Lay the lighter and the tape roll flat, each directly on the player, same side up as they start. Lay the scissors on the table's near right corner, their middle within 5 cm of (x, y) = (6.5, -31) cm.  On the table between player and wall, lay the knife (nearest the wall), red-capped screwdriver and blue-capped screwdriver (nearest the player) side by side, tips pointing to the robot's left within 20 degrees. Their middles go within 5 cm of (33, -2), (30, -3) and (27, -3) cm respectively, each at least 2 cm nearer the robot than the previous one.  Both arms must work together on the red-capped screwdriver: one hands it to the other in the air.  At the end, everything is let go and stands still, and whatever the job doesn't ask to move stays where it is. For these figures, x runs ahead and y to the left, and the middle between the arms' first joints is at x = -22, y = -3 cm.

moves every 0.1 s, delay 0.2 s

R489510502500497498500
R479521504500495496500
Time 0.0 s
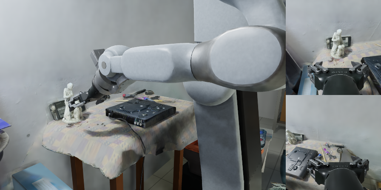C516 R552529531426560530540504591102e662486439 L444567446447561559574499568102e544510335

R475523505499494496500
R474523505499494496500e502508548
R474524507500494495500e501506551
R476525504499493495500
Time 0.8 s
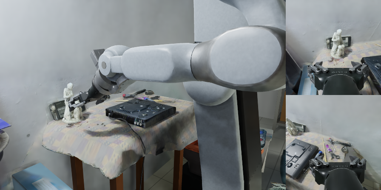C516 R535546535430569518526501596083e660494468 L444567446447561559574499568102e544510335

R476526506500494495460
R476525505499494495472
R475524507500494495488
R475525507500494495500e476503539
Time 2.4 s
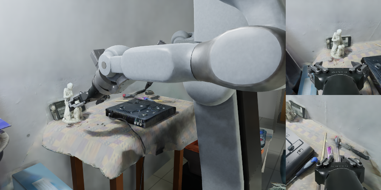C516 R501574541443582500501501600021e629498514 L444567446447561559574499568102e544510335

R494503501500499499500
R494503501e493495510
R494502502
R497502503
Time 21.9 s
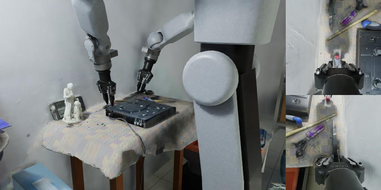C516 R495586566467593483421483559019e586472543 L461584509508597523582507444028e452448426

R501482500 L498467487e485477478
R500481499 L500469485e486478478
R499487499 L503481492
R498490500 L504486492
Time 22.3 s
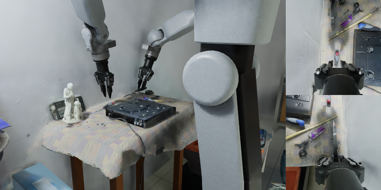C516 R496582565468593483421484559019e589469544 L458573505507597523583507444028e448440421

R500491500 L502486488
R500490501e506501500 L500485489
R499491500e505501500 L501488491e499482497
R498494499 L502492492e501482500
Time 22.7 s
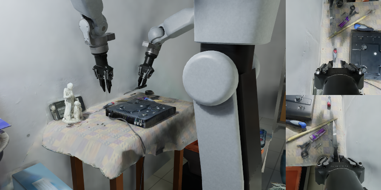C516 R496578565468593483421483559019e591468545 L459566502508597524582507444028e445434417

R500496499 L499493493
R500496500 L501495494
R500495501 L501496495
R499495501 L500496494
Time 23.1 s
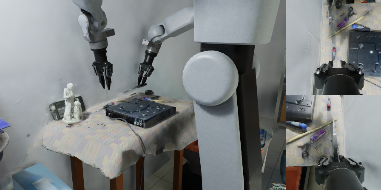C516 R496577565468593483421483559019e592468544 L459562499508597524582507444028e445428415

R499495501 L500495494e503487502
R499495501 L499496495e504486504
R499496501 L499498497
R499497501
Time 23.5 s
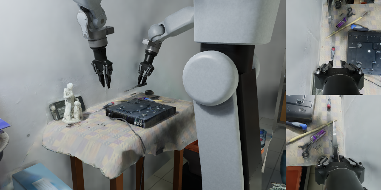C516 R496576565468593483421483559019e592468545 L459560498508597524583507444028e445426414

R499497501
R499497501
R499498501
hold
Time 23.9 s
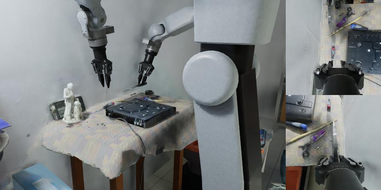C516 R496575565468593483421483559019e593467545 L459560497508597524582507444028e446424415

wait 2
R491500488 L498495488501495499500
R482500476 L497490475503490499500
R475499468 L497488468503489498500
R475500466 L503488468503490497500e493484467
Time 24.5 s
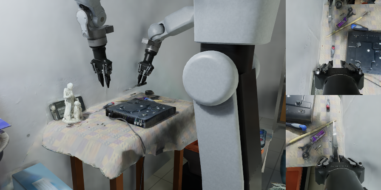C516 R494575563468593484422484560019e592467545 L457559494507596526585508448028e444423411

R477501468 L501487470503490497500e496482468
R477501468 L499489468502490498500
R477501468500500500490e489513494 L499490468503490498500
R477501468e488514493 L501489467503490497500
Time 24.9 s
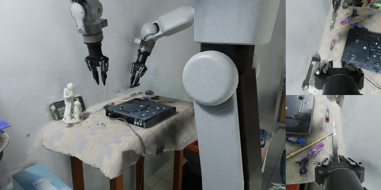C516 R485574551468593484422483560019e588469544 L455553482505595531593507463028e441417396

R477501466 L500488468503489497500e501488463
R477501467 L500488469503489498500e503487465
R477501468 L499489468503490498500
R477501468500500501490 L500490468503490497500
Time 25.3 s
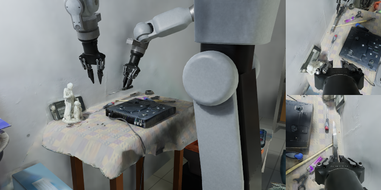C516 R476574539468593484422483561019e582473541 L454549469502593536598506479028e440414379

R477501468 L499489469503490497500
R478501468 L499488470503489498500
R477501469 L499488470503489498500e512498456
R477504469e481514486 L503493482501494498500e508494479
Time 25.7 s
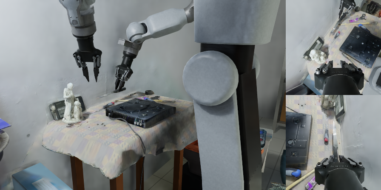C516 R466574527467593484423483561019e575476539 L452544456499591540600504495028e442412361

R479506471500500500490e482515485 L502498495
R483507473
R490513485
R495517494
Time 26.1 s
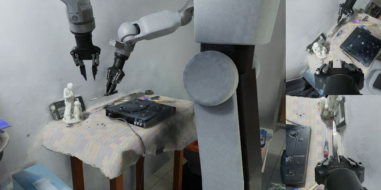C516 R458575516467593484423483561019e568480534 L452542450497591542600502502028e444411352

R499519498 Le500492507
R498515497 Le500491508
R499513496
R499511497
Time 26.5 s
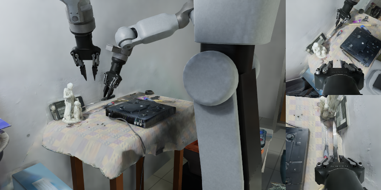C516 R455580513467593484423483561019e564483531 L452542450497591542600502503028e444410354

R500508498
R500507498
R500508499
R501510499 Le501493506
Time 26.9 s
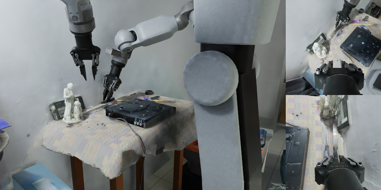C516 R455583512467593484423483561019e563484530 L452542449497591542600502502028e444409354

R501509499 Le501493506
R500506498
R500503498
R500502499
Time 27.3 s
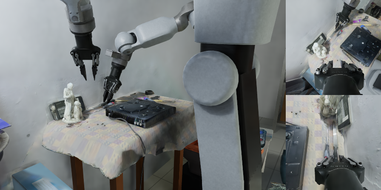C516 R455586513467593484423483561019e563485529 L452542450497591542600502502028e444408356

R500502499
R500502499
R500502499
hold
hold
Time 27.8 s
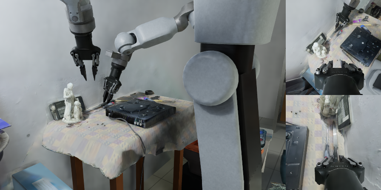C516 R455586512467593484423483561019e563485529 L452542449497591542600502502028e444408356

hold
hold
R500500500500500500514
R500500500500500500510
R502490501500500500507
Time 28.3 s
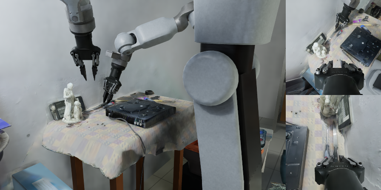C516 R455586512467593484423483561019e563485529 L452542449497591542600502502028e444408356

R504479502
R513476511500503499500
R520479520499505499500
R524483522499506498500
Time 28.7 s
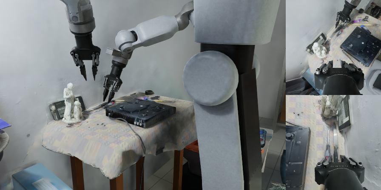C516 R456582513467593485423483561028e565484531 L452542450497591542600502502028e444408356

R525489524499507498500
R525493523498507498500
R528497525498508498500
R519499516499505498500
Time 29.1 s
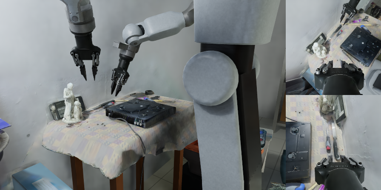C516 R465577521468594486428486568028e574481536 L452542450497591542600502502028e444408356

R519499515499505498536
R523498518499507498536
R530498526499508497525
R518499516499505499507
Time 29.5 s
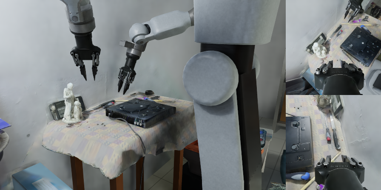C516 R474576528470594487434489574047e582480538 L452542450497591542600502502028e444408356

R517498515499505499500e516500501
R523498519499507498500
R530498526499508497500
R519498517499505498500
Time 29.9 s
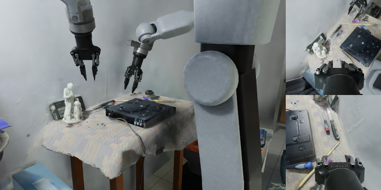C516 R483576536471595489440491580062e589479540 L452542450497591542600502502028e444408356

R518498515499505498500
R523498518498507498500
R530498526498509497500
R520499517499505498500
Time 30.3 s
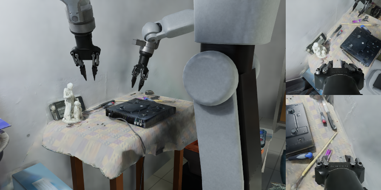C516 R491575543473596490447494584062e596477540 L452542450497591542600502502028e444408356

R518500516499505499500
R524501520499506498500
R528501525499507497500
R518499517499505498500
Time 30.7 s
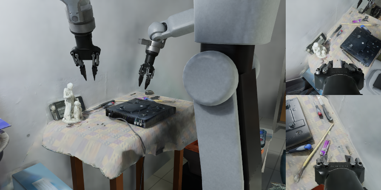C516 R500575550475596490454497589062e602475541 L452542450497591542600502502028e444408356

R514502513499504499500
R513505511499504499500
R514506512500504499500
R511504510
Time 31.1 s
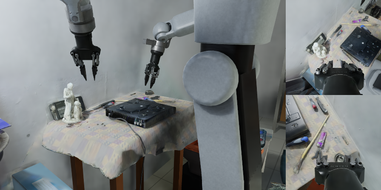C516 R507576557476597491460499592062e606474541 L452542450497591542600502502028e444408356

R509503509499502500500
R507503508
R506502507500502499500
R506501505
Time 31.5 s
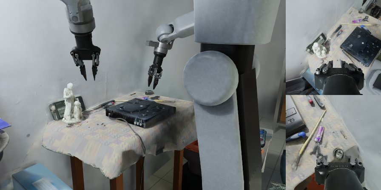C516 R511578561476597491463499593062e608474541 L452542450497591542600502502028e444408356

R506501505499502499500
R507502505
R505501504e501493503
R503500502e501493503
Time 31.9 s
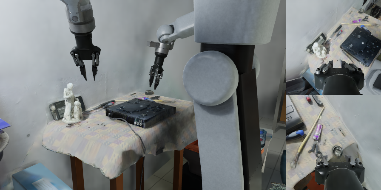C516 R513579562477597492464500593062e608473541 L452542450497591542600502502028e444408356

R502499504
R501499503
R501499502
hold
